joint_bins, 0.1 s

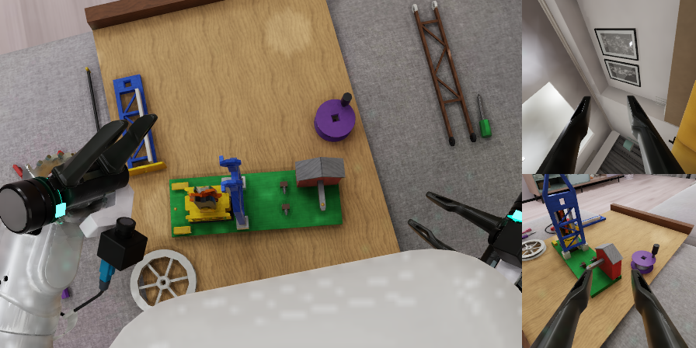R joints -42 -81 99 -21 57 -10 -41, 207 -183 152, 71 66 -25, 68 -73 0, 33. L joints -40 36 -32 11 18 27 -51, 318 98 323, 30 -72 63, 27 -57 -78, 30. Camera 163 17 781, 19 -4 -98, -20 -98 0

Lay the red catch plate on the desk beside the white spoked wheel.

128 128 128 128 128 128 128 219 131 127 130 128 125 126 134 213
